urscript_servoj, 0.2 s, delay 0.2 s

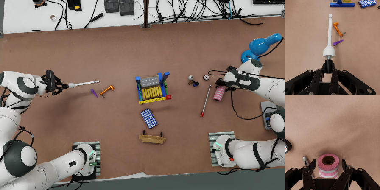R joints 9 16 -13 -140 16 141 10, 411 -550 25, -24 11 -97, -48 -88 1, 77. L joints 20 4 -1 -134 -30 128 123, 479 594 161, 4 -44 -90, -99 -10 1, 23. Camera 237 72 1203, 14 -1 -99, -7 -100 0
servoj([0.1574, 0.2872, -0.2276, -2.4416, 0.2879, 2.4617, 0.1829]) # right
rq_move(33) # right
servoj([0.3574, 0.0756, -0.0145, -2.3333, -0.5318, 2.2309, 2.1410]) # left
rq_move(189) # left

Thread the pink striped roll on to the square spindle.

servoj([0.1610, 0.2783, -0.2297, -2.4486, 0.2831, 2.4677, 0.1860]) # right
rq_move(150) # right
rq_move(255) # left
